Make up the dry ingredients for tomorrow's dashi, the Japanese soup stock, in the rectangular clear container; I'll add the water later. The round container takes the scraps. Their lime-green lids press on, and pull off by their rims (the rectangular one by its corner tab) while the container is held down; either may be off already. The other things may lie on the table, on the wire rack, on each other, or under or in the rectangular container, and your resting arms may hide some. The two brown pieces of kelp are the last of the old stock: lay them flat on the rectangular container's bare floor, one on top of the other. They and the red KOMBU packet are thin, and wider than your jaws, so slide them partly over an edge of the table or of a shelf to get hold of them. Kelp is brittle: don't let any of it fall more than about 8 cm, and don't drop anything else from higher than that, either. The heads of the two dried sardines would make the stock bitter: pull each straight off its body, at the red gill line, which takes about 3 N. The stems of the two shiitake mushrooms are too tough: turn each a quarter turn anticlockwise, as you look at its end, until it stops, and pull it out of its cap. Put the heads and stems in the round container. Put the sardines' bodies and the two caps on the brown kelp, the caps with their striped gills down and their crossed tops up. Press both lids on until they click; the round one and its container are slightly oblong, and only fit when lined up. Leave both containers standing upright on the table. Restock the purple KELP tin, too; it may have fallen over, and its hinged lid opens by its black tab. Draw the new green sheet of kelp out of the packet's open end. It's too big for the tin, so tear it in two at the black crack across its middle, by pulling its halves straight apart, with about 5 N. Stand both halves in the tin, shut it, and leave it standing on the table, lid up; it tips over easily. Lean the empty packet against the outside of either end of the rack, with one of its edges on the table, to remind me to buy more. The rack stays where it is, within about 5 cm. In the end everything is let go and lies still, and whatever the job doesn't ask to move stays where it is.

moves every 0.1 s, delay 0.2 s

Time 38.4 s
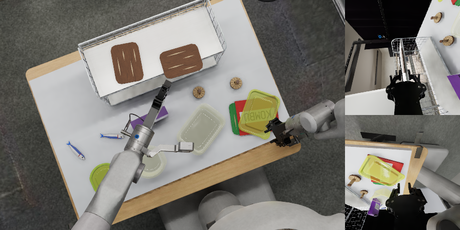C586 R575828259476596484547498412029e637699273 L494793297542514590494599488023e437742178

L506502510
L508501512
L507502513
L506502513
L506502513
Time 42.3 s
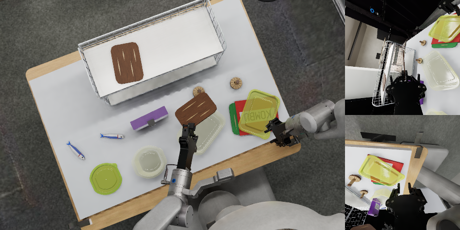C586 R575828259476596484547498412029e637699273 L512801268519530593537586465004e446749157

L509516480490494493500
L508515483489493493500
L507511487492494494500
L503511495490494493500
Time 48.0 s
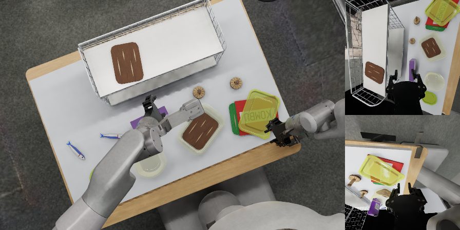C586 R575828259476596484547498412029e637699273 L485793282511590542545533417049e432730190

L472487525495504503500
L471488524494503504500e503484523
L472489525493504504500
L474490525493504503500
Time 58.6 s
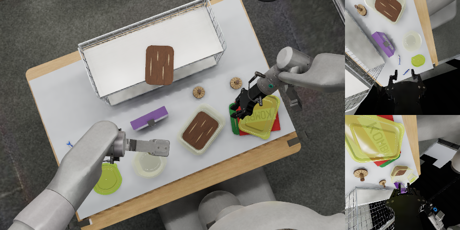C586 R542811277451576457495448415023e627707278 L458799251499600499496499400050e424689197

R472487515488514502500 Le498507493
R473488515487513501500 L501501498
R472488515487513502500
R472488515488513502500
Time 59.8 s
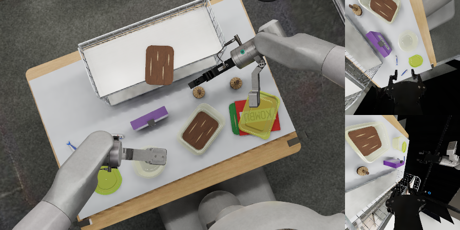C586 R510795296421547462464413468023e613718280 L457799248500600500496500400050e423691191

R492498503497503500500
R491496505496504500500
R491495504496504501500
R493497503496504501500
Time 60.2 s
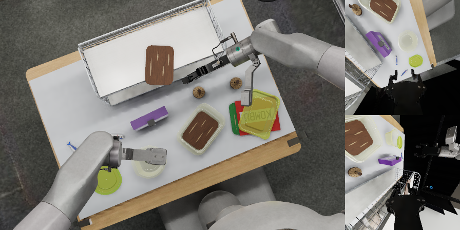C586 R505793298417544464462410477023e611719280 L457800248500600500496500400050e422692191

R494498502497503500500
R495498502498502500500
R495497502498502501500
R495498503497502500500
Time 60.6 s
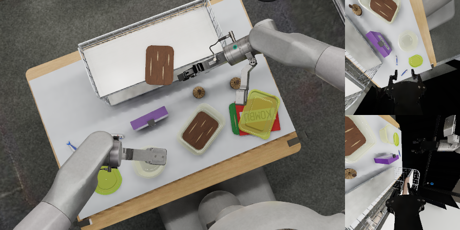C586 R503791300415542467462409483023e610720280 L457799248500600500496500400050e422692191

R495499502498502500500
R496499501
hold
hold
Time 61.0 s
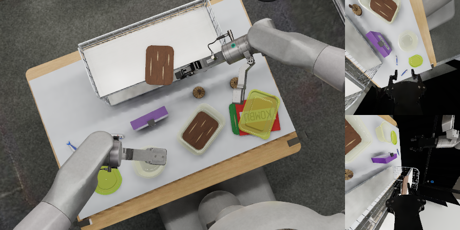C586 R501790301414540468462409487023e610720280 L457799248500600500496500400050e422692191

hold
R494502497
R490505496
R487506494
R487506495
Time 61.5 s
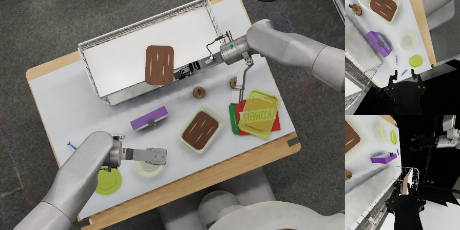C586 R499791300414540468462408487023e609721280 L457799248500600500496500400050e422692191

R487506495
R488506495
R493503497499500500494
R497501499499500500494
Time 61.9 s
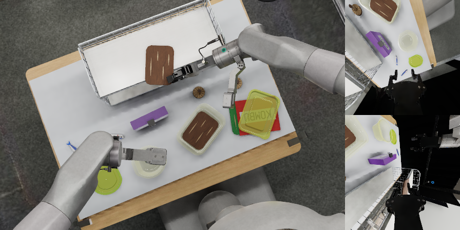C586 R494793298414540468462408487023e605723280 L457799248500600500496500400050e422692191

R500500501500500500489
R500500500500500500490
R500500500500500500492
R500500500500500500494
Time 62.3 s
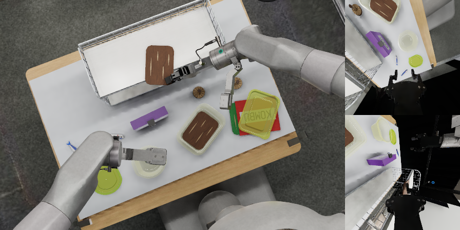C586 R493794298414540468462408487012e604724280 L457799248500600500496500400050e422692191

R501501500500500500495
R501501500500499500495
R501502499500499499504
R501503499
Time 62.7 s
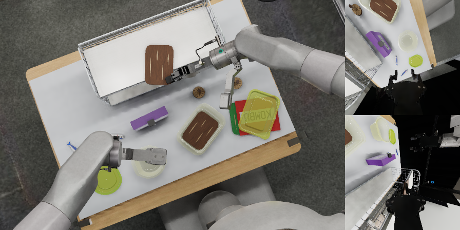C586 R493793298414539468463408488009e604724280 L457799248500600500496500400050e422692191

R501492499
R502482499
R502474501
R502472503501500500504
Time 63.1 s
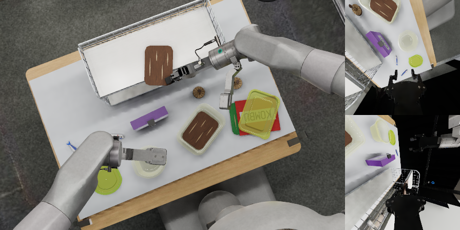C586 R493793297414540467462408488008e604723280 L457799248500600500496500400050e422692191

R501471503501500501504
R500471503
R501482503
R501492502e505500499
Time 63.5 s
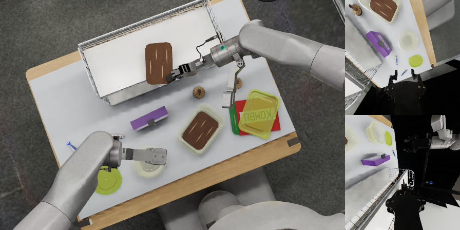C586 R493781297415540467462408488004e609718281 L457799248500600500496500400050e422692191

R501498501e503503498
hold
hold
hold
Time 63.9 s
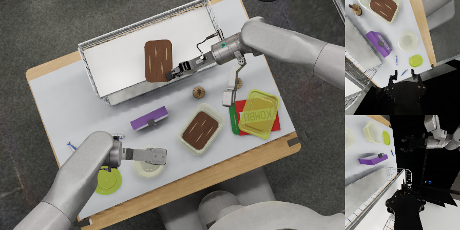C586 R493778297414540467462408487004e611717281 L457799248500600500496500400050e422692191

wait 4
R505504487499504499500
R511507474499507499500
R516509466498507499500
R511507479498504499500
R510508479498504498500
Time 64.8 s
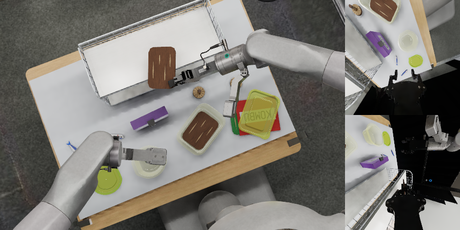C586 R495779291413541473461409490004e617717279 L457799248500600500496500400050e422692191

R510510475498508498500
R514513466497508498500
R510509479497504498500
R510512480497505497500e513508489
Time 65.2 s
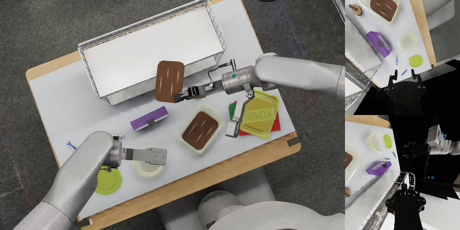C586 R499782283412542479458409494004e625717276 L457799248500600500496500400050e422692191

R510516477497509497500e515510486
R513521468495509496500
R509514480497505497500
R508514481497505496500
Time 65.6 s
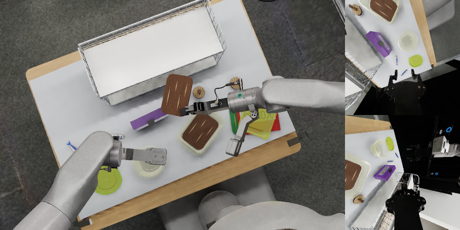C586 R503788273412545488454411503004e632720271 L457799248500600500496500400050e422692191

R510520479496508495500
R512524470494508494500
R508515481496505496500
R507514480495505496500
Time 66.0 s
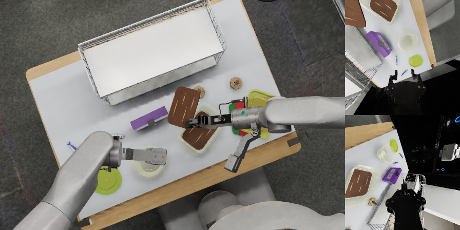C586 R507795265414550494450414512004e635722268 L457799248500600500496500400050e422692191

R510520478494508493500
R511521472494508492500
R508520477493508492500e499515491
R505519481491508491500e497515492
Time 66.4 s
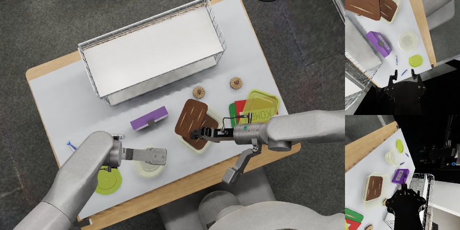C586 R511802257418557500444420522004e635726265 L457799248500600500496500400050e422692191

R503513487493506493500
R498510496494506493500
R497510504493507491500
R495507504494505493500
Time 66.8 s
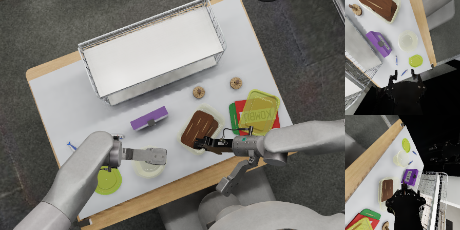C586 R513809251425566502439429534004e635730263 L457799248500600500496500400050e422692191

R495504506496504495500
R496503507497504496500
R496503507497503496500
R496504507497503496500
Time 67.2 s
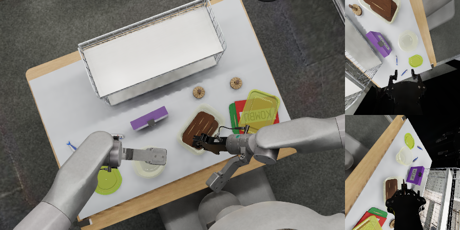C586 R513813253433574501434441547004e631732265 L457799248500600500496500400050e422692191

R495503508497504496500
R496502506498503496500
R497500504
R498499502
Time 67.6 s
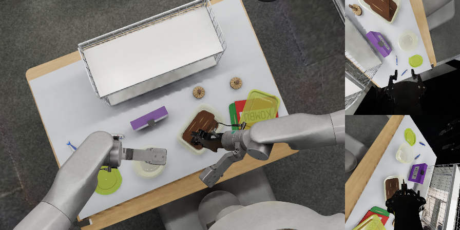C586 R512815255438579501433447552004e628733266 L457799248500600500496500400050e422692191

R499499502
R499500502
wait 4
R499510500
R499521500
R500526497
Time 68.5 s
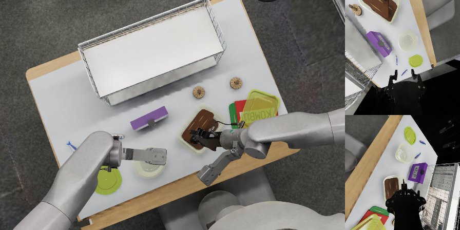C586 R512815255439579501433448553004e627734266 L457799248500600500496500400050e422692191

R500525497
R500519497
R501515497
R501508497500500500514
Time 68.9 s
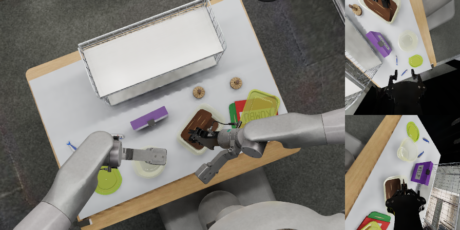C586 R511824256439579501433448553004e624737265 L457799248500600500496500400050e422692191

R501503498500500500509
R500501498500500500505
hold
hold
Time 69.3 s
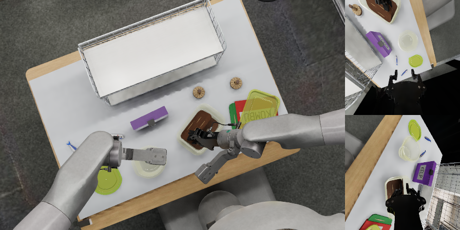C586 R511826256439579501433448553013e623738264 L457799248500600500496500400050e422692191

hold
R504498498
R508495497
R509486498
R508479499
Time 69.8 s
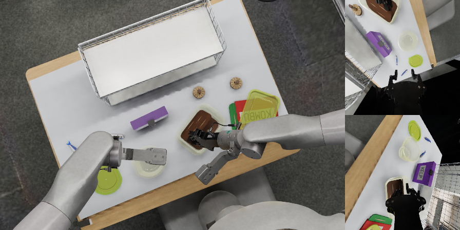C586 R512826255439579501433448553013e624738264 L457799248500600500496500400050e422692191

R504468501
R502461503
R500474503e509494499
R500491503e505500497
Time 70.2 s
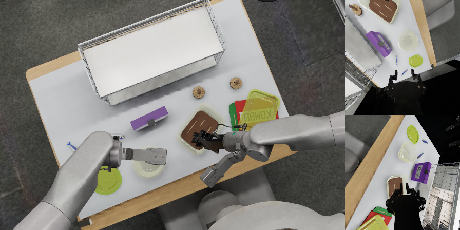C586 R514816254439580501433448553013e628734265 L457799248500600500496500400050e422692191

R502501500
hold
hold
hold
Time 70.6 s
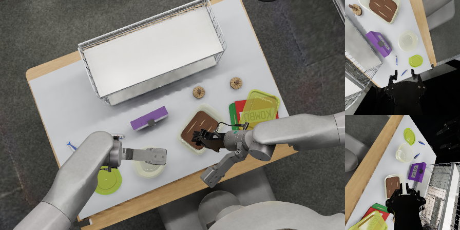C586 R514812255439579501433447553013e631732265 L457799248500600500496500400050e422692191

R513497508 L505498504501505501494
R525494516 L510496507502510502494
R531493523500500499500 L512494509503513502488
R530493524 L512495509502513502488
R530492525 L512496509502512502488
R530492524 L513496509502512502490
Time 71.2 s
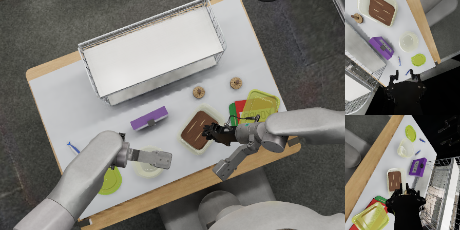C586 R523810260439579500433448553013e638726263 L460798251498600503482502402040e423691194

R531492524 L515499510502513502493
R531492523500501499500 L517501512502513502500
R530492524 L518502513502513502500
R530493525 L520505515503513503500
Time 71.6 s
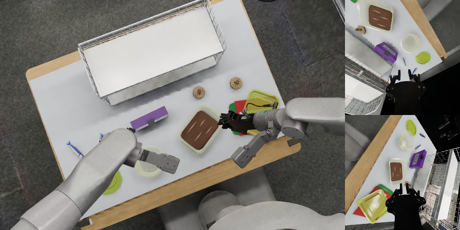C586 R533807267439579499432449553013e646718260 L465797254496600506467504406028e425689199

R531493525 L522508517503513503500e511510523
R531493524 L523509516502512502500e512512522
R531492524 L525511516501512501500
R531492524 L526512519502513502500
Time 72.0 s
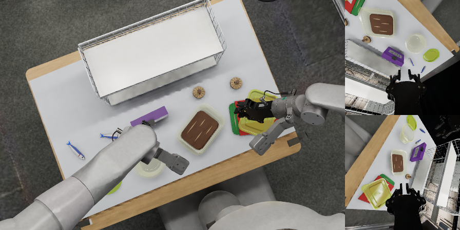C586 R547804276439580499432449553013e652710255 L474799261493599512448506415027e430691209

R531492524 L527513520502512502500
R531492524502501500500 L528513519502512502500
R531492524 L527513520503513502500
R531493524501501501500 L527513519502513502500
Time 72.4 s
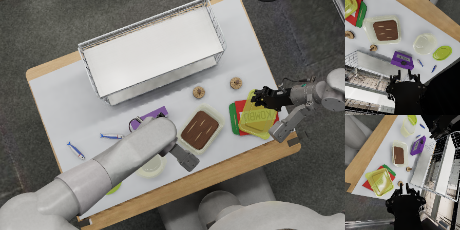C586 R559801285439580499432449553013e657704251 L484804269493599515434507425027e437695219

R518495516 L527514518502513503500
R506498508 L528514520502513503500
R499499501 L526513518502512502500e522515516
L525514519502513502500e521516513
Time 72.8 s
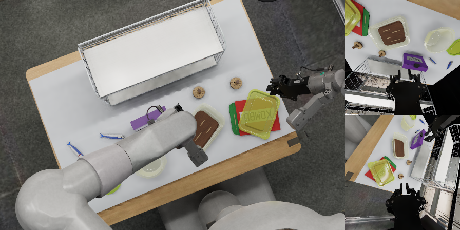C586 R568799292439579501433448553013e659701248 L495809277493598520421507439027e446699228

L527516518502513502500
L524513515502511502500
L522515514502513502500
L522518516503516503500
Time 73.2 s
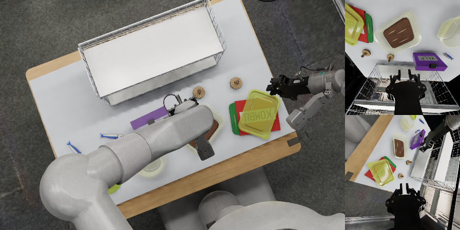C586 R568799292439579501433448553013e659701248 L505815285494597525411506455027e456704235

L516514510502511502500
L512513508501510502500e510517501
L511514509502512503500e508520499
L513515505501510501500
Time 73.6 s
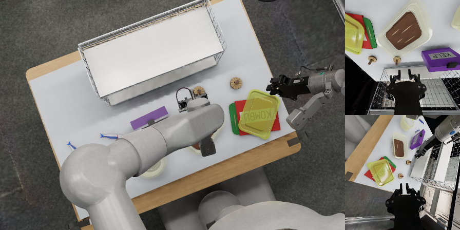C586 R568799292439579501433448553013e659701248 L513821290495596529404504472027e464708238

L509509503501506500500
L505507504501505501500
L506508504501506501500
L506508504501506501500e503514497
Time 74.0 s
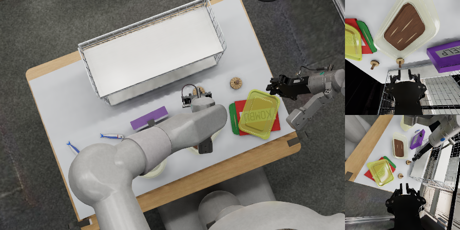C586 R568798292439579501433448553013e659701248 L516825293497595532401502484027e466714238

L505507503501505501500e500516495
L504506501500503500500
L503505501500503501500
L504504503501503501500
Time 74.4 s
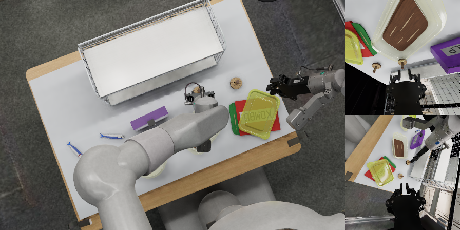C586 R568798292439579501433448553013e659701248 L518828294499594533400501492027e468717237

L505505502501504501500e502511497
L503504501e499512495
L501503499
hold
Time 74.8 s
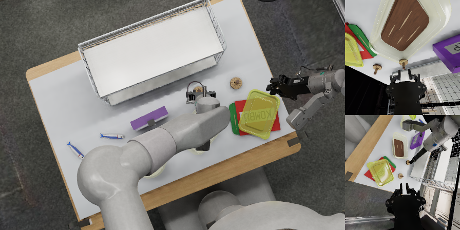C586 R568798292439579501433448553013e659701248 L520829295499594535400500497027e469720237

hold
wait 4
L499511504
L499521508
L502522506
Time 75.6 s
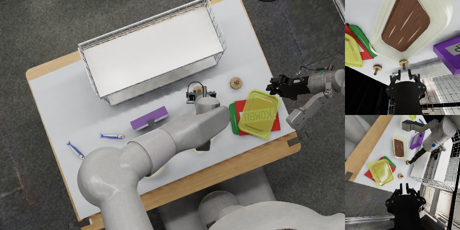C586 R568798292439579501433448553013e659701248 L519831296499594534400500497027e469722236

L502517504e510518494
L501509502500500500474e503513495
L502504498499499499474
L500500500500500500485
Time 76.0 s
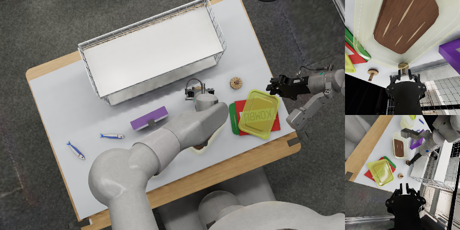C586 R568798292439579501433448553013e659701248 L519837299498594535400499498027e473727235

L500500500500500500490
L500500500500500500490
L501500500500500500490
L501486500
L501472500
L500464503
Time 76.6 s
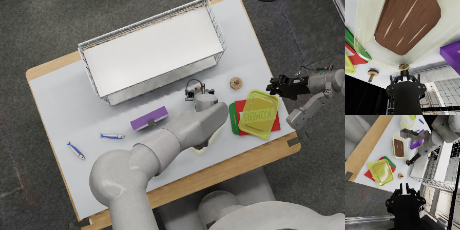C586 R568798292439579501433448553013e659701248 L519838299499594534400500497011e474728234

L500465502e482489498
L501479501e489497497
L503494500
L502500499
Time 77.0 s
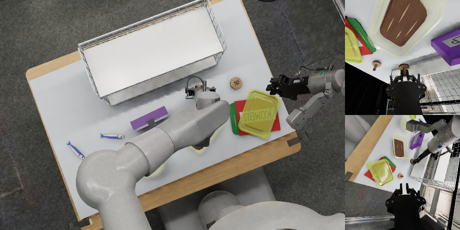C586 R568798292439579501433448553013e659701248 L519825299498594534400499497011e467723235

hold
hold
R491496495494501505540 L500492495500500491490
R481493491488503509540 L499485490500500483490
R479494490487503510537 L492481490501499481490
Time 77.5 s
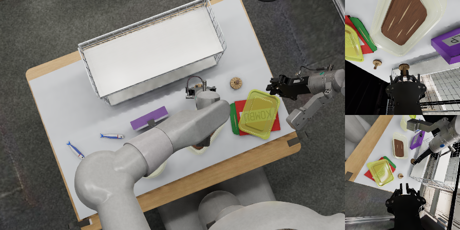C586 R567798291437578500434447554018e658701248 L520824298501594534400502497011e464722234

R479494489487503511518 L494481489501500481490
R479495488486503511508 L494481489501500482490
R479495488486503510500 L494481489501499482490
R479495488486504510500 L494481489501499481490
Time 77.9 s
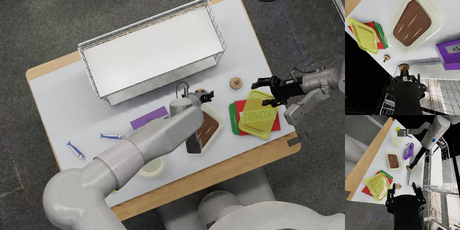C586 R558794287425565489446449567061e656704251 L519817293527590535405530498011e449720225

R479495487486504510500 L494482488500500481490
R479496487486504510500 L494483487500500481490
R478495487486505510500 L494483488500499481490e482505471
R478495487486506510500 L494483487500499482490e485507472
